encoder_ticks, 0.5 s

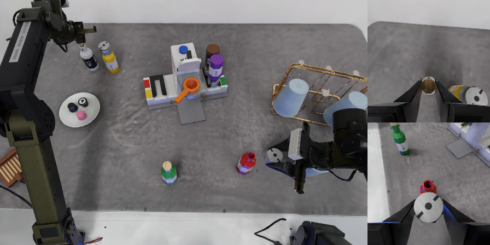R joints -9 62 46 -63 -43 -76, 202 -219 140, 20 66 -73, 95 -32 -2, 39. L joints 7 136 135 -48 1 0, 612 373 150, 61 7 -79, 12 -99 1, 21. Camera -1 -3 726, 46 2 -89, 2 -100 -1
1940,2756,2571,1333,1558,1182,39,2123,3599,3579,1502,2057,2044,21

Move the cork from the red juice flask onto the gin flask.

1940,2756,2571,1333,1558,1182,0,2122,3585,3508,1562,2055,2040,0
